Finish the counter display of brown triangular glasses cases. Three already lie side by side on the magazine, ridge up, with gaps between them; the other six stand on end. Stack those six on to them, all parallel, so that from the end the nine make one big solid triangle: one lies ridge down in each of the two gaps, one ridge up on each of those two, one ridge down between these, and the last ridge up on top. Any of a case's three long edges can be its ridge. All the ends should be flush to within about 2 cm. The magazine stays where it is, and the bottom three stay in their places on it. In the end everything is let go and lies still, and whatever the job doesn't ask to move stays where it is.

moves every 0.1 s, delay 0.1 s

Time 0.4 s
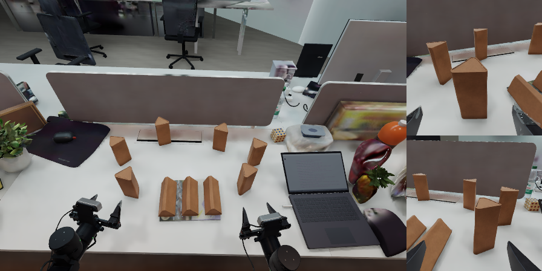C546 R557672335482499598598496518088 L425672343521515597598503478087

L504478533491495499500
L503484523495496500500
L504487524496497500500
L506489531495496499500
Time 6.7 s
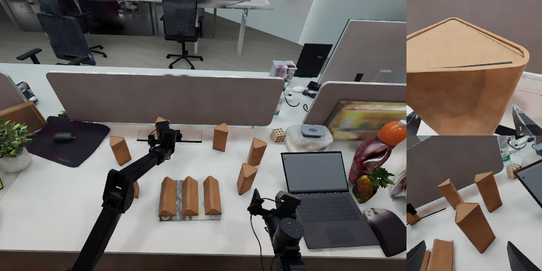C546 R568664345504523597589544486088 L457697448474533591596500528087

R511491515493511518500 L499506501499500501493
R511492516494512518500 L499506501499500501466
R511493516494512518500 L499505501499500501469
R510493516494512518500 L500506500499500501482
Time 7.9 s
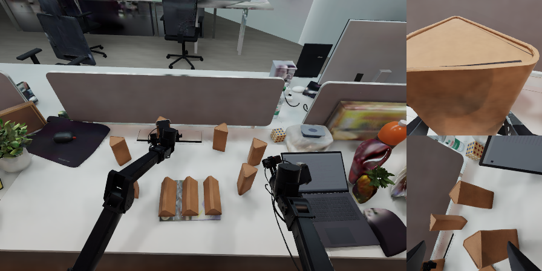C546 R577658366519556581530575441088 L458696448476537590597507523067

R507498516494514517500 L509481492493512514490
R507498516494514517500 L510478492494513515490
R505499516494513517500 L510476491494513515490
R504500516495513517500 L510476490495514515490
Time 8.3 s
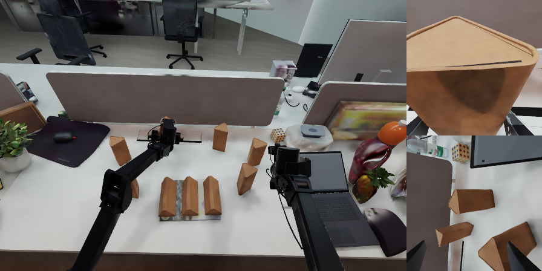C546 R579657373520565573503574433088 L461693444484544588596527504067

R503501516495513517500 L510478489495514514490
R503501515495513517500 L510479489495514514490
R503501515494513517500 L509480488495514514490
R502502514494513517500 L509480486495515514490
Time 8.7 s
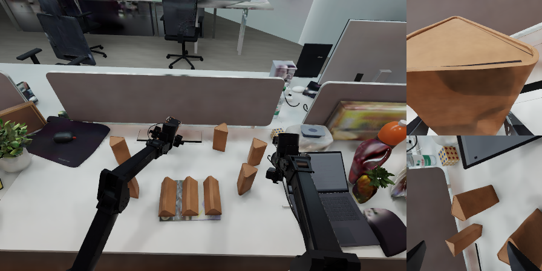C546 R581657382516574565473567430088 L465689439493552585587545480067

R502503513494514517500 L509480486496515514490
R501503513495514517500 L509480485496515514490
R501503513495514517500 L509481484497515514490
R501504512495513517500 L509483483497516514490
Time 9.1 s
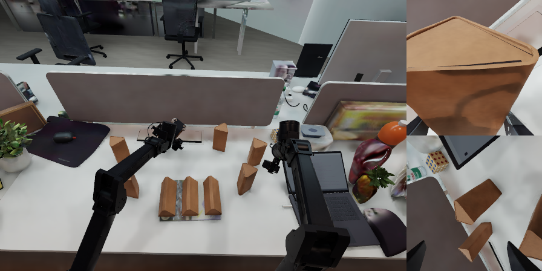C546 R582658388511581558449554434088 L469687433500558581572557459067

R501505511495514517500 L509482483497516514490
R501506510495514517500 L508483483497516514490
R500506510495514517500 L508483481497516514490
R500506509495514517500 L508484480497516514490
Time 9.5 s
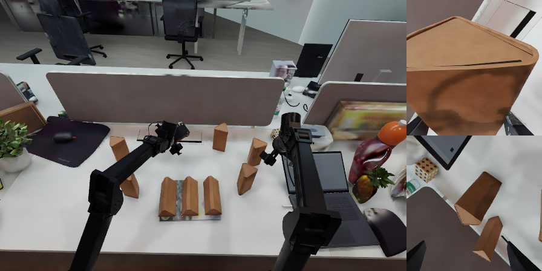C546 R582660393504585553430541441088 L472684428506564577553563444067

R499506509495514517500 L507485480497516513490
R499508508495514517500 L507486480497516513490
R499509508495514517500 L506487479497516513490
R499508506496513516500 L506487478498517513490
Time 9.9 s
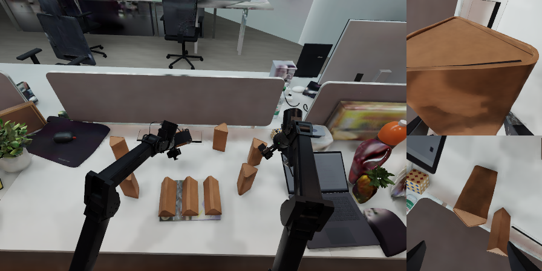C546 R583663399494587549413520455088 L474683419510571570525566429067

R498508505496512515500 L507487477498517513490
R498507505496511513500 L506487478498517513490
R499507504496510513500 L506489477498517513490
R499506501497508510500 L505490476497517513490
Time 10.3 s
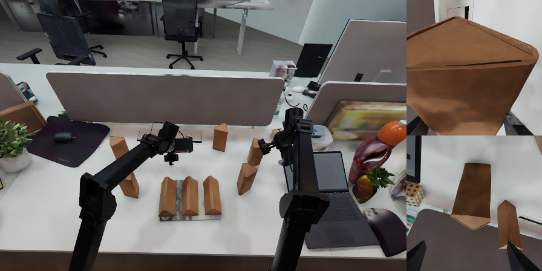C546 R583666401488587547406504467088 L477681410512576563498564423067

R499504501498506507500 L505490476497517513490
R497504501499503504500 L504491476498517512490
R497505501 L504492475498517512490
R498504502 L504492476498517512490
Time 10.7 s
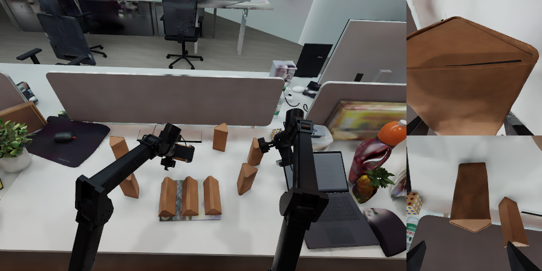C546 R583668402486587546404500470088 L478681402513581557474558423067

R497503502 L504493475497518513490
R497504502 L503494475497518513490
R497505502 L502495474497518513490
R497503500 L502495475498518512490
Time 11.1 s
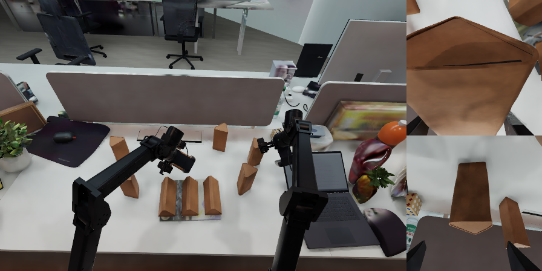C546 R583669403486587547404500471088 L480681393511586550448548429067

R498502499 L502496475498517512490
R498500499 L502497476498517512490
R498500499 L501498476497517513490
R498500499 L500499477497518513490
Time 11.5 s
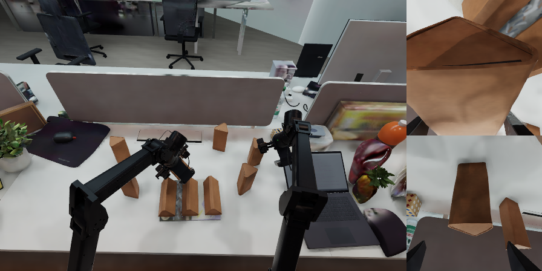C546 R583670403486587547404500471088 L482682383509590543427535442067

R498500499 L499499477498518513490
L499500477498517513490
L500500478498517513490
L500503479498518513490
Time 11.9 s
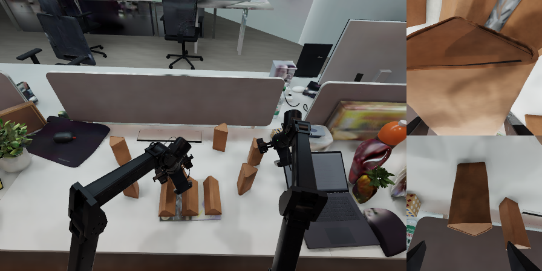C546 R582670403485587547404500471088 L483684375504593537411520460067

L499505479497518513490
L499506481498517513490
L499507482498517513490
L498503488499511509490
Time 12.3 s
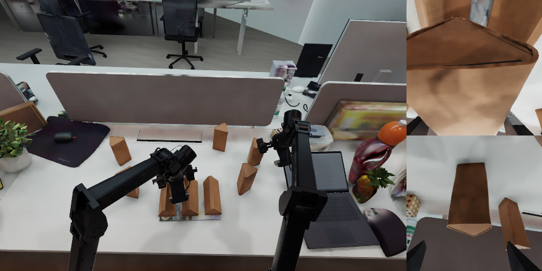C546 R582670403485587547404499471088 L484688367498594533402504481067

L498502491499510508490
L497503491500510508490
L498505490499510509490
L498505494500506505490
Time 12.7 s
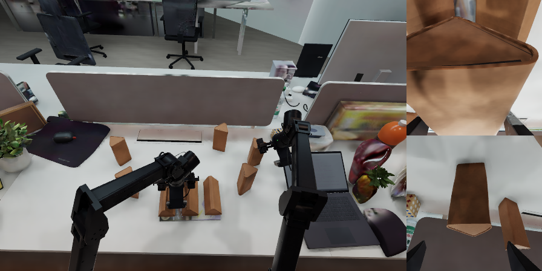C546 R582670403485587546404499471088 L484691363494595531400495495067

L497504499501502503490
L497505500
L498503501
L498505500
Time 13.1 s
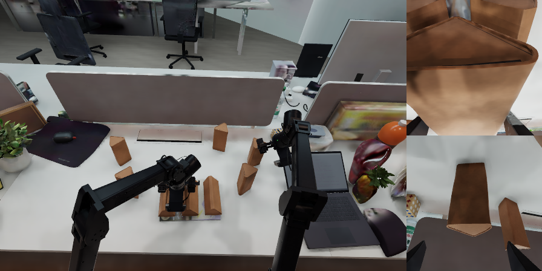C546 R582670403485587546404499471088 L484693363493595531400494496067

L498503500
L498500501
L498498501
L498498500
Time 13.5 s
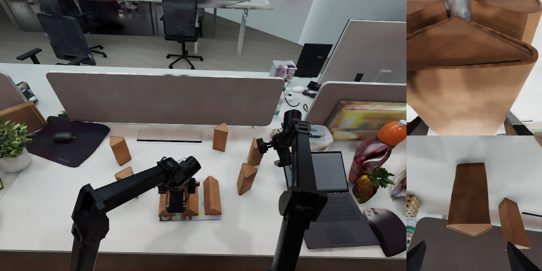C546 R582670403485587546404499471088 L484695363493595531400494496067

L497498500
L497498500
L498498500
L499498500
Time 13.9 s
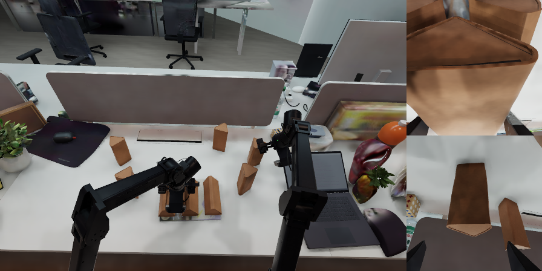C546 R582670403485587546404499471088 L484695363492594532400493496067

L499498500
hold
hold
hold
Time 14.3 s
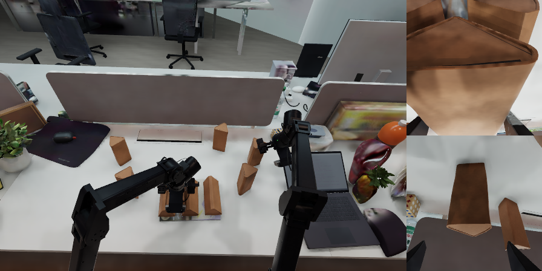C546 R582670403485587546404499471088 L483695363492594532400493496067

hold
R498507504 L501504498499500499490
R497515509501501500500 L502508496499500498490
R496522515 L502512496499499497490
R497525519 L503513497499499497490
R497526519 L503510499
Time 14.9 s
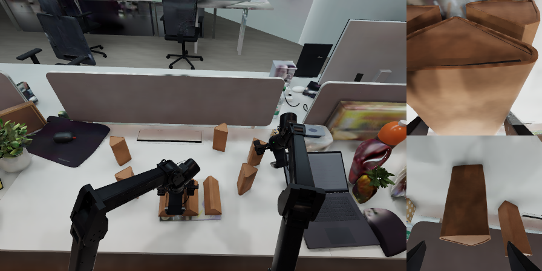C546 R579679408484587547404498471088 L483698361493595531400494496067

R498528518 L503509500
R499521515 L502507500
R500516512 L502506500
R501510508 L501504499
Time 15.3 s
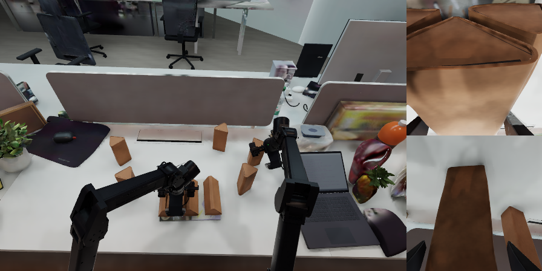C546 R578686412484587547404498471088 L483700361493595531400494496067

R502507506 L501503499
R502504504501501500492 L501503499499499499514
R502503503501501499492 L502503500499499499512
R502502502501501499466 L501503500499499499508
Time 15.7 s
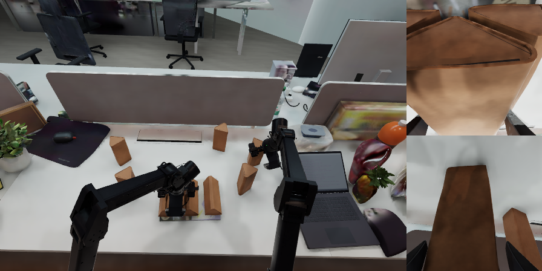C546 R578688413484587547404499471076 L484700361493595531400495495077

R502500502501500499469 L501503500
R501499502501500500481 L501503500
R501499501500500500483 L500502499
R502499501500500499483 L500495498
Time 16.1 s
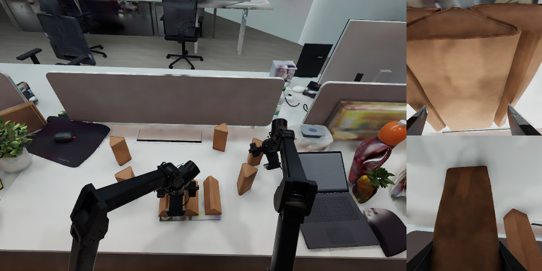C546 R578689413485587547404499471068 L484700362494595531400495495078

R501499501500500499483 L501488497
R501493501 L499481497499497496500
R501486501 L497477497498494491500
R497480499502496496490 L494476500496490487500
